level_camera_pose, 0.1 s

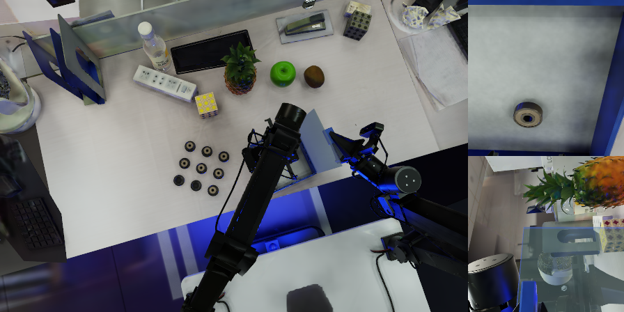R 254 708 146, -76 -5 65, -11 99 -6, 8. L 148 820 130, 20 98 5, -36 2 93, 31. Camera 882, 1 99 13, 100 -1 0
R563677286424495565489599494008 L537705282520598505464502593031

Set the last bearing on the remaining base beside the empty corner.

R563677286423496564490599494000 L539705283518598506463501593031
